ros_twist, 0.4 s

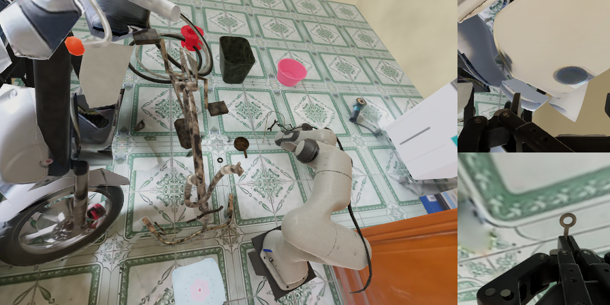R 566 -872 55, 25 -15 -96, 53 85 1, 4. L 357 734 829, 46 -1 -89, 3 100 0, 87. Camera 81 -3 1218, 39 -34 -86, -37 -91 19

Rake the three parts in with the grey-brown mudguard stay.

right_twist: {linear: {x: 0.008, y: 0.026, z: -0.022}, angular: {x: 0.13, y: 0.20, z: -0.14}}
right_gripper: {position: 0.000}
left_twist: {linear: {x: 0.000, y: 0.000, z: 0.000}, angular: {x: 0.00, y: 0.00, z: 0.00}}
left_gripper: {position: 0.087}
